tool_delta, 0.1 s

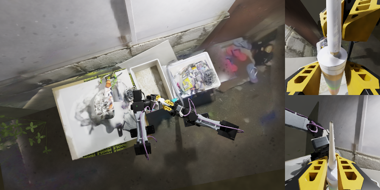R 149 1070 -5, -85 -33 42, 44 -1 90, 17. L 118 1131 14, 86 48 16, 5 24 -97, 46. Camera 1367, 0 100 5, 100 0 0

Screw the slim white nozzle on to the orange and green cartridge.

R498499501500503500483 L500500500500500500454
